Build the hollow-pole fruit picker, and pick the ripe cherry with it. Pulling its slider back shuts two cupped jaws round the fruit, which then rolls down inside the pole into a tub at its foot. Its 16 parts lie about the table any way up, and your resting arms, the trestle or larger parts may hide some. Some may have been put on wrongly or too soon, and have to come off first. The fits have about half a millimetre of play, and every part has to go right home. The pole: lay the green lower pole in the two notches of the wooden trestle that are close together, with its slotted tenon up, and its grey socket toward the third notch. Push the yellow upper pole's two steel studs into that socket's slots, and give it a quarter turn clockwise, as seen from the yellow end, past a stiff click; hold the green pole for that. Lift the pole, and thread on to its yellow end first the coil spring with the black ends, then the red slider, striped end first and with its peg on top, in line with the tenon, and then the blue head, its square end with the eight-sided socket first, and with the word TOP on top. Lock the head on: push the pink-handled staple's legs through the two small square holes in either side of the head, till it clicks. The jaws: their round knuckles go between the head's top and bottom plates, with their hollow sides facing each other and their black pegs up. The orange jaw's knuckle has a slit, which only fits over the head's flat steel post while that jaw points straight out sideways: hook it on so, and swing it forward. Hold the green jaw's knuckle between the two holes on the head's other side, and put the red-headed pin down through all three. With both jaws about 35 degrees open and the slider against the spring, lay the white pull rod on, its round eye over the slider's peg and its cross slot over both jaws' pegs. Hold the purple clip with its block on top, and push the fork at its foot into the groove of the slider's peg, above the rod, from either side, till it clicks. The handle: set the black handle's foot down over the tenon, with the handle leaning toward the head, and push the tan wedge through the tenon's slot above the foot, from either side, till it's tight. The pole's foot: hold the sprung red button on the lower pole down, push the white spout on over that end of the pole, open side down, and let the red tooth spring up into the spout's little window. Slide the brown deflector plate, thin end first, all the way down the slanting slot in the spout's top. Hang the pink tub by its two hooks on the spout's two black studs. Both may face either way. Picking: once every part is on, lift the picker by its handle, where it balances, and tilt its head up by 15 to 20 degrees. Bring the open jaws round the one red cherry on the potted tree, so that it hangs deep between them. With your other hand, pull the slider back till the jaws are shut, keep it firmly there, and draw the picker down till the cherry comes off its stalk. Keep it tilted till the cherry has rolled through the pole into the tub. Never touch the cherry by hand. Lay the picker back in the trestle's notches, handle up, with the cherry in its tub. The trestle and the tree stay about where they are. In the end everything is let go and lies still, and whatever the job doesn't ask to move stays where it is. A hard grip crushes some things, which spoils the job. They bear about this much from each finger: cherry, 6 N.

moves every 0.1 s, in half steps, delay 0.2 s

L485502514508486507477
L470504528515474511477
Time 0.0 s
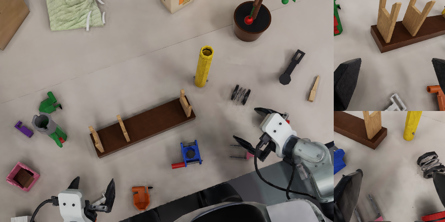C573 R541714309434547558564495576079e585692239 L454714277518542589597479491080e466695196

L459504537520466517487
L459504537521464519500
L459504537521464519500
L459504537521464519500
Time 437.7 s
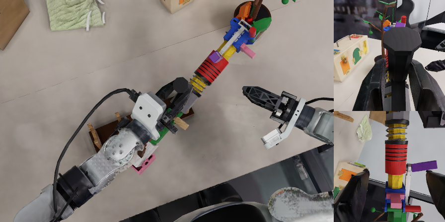C573 R535680318412507547479405476064e589644263 L505665315569499573573499431022e440662251

hold
R474502515497500501500
R448502531
R436498542
R443496540499504502500
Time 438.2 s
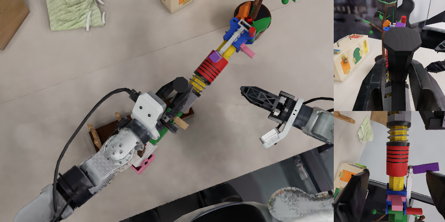C573 R531682319412508546479405477064e589646266 L505665315568499573573499432022e440662251

R452496537
R460494533
R466492527501504503500
R474492523
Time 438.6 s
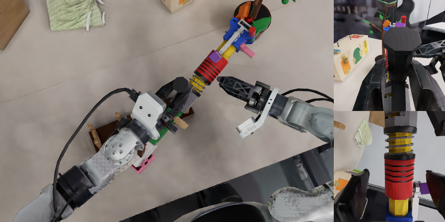C573 R521682324412509546480404479064e588651273 L505665315568499573573499432022e440662251

R482490517
R485490514
R485490514
R483490513
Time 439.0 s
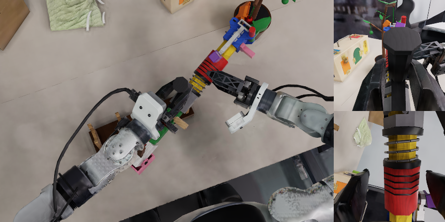C573 R518683327412509547479404479064e587653277 L505665315568499573573499432022e440662251

R483490513
R483490513
R484488512
R489488509
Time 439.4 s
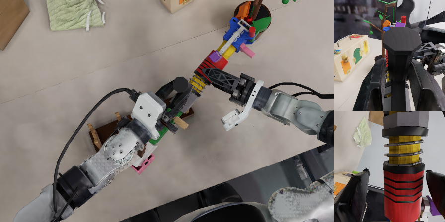C573 R515683328412509547479404480064e586655279 L505665315568499573573499432022e440662251

R494488506
R494488504
R494488504
R495488503
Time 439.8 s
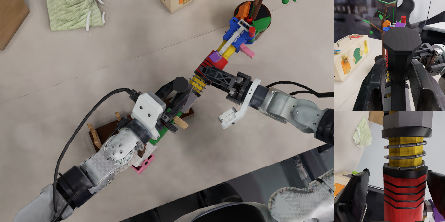C573 R514683329412509547479404480064e586655280 L505665315568499573573499432022e440662251

R495488503
R497490503
R497494501
hold
hold
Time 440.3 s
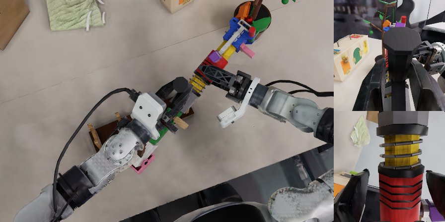C573 R514682330412508548480404478064e586655280 L505665315568499573573499432022e440662251

R500498500499500502495
R500500500499500502495
R500500500500500500492
R500500500500498500492
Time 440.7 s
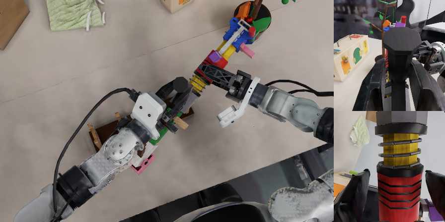C573 R514682330412507548480404479060e585655280 L505665315568499573573499432022e440662251

R500500500500500500492
R500500500500500500492
R500498500500500500492
R500500500500500500492
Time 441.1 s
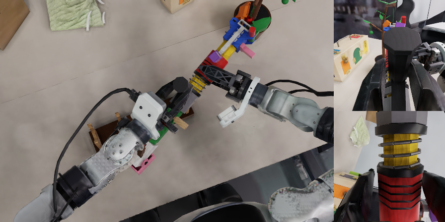C573 R514682330412507548480404479049e585655280 L505665315568499573573499432022e440662251

R500500500500500500492
R500500500500500500492
R500500500500500500492
R500500500500500500495
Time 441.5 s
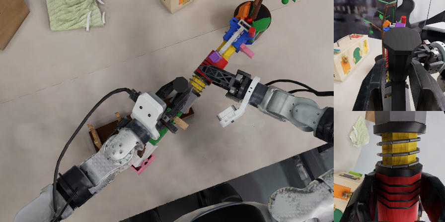C573 R514682330412507547481404479041e585655280 L505665316568499573573499432022e440662251

R500500500500500500495
R500500500500500500506
hold
hold
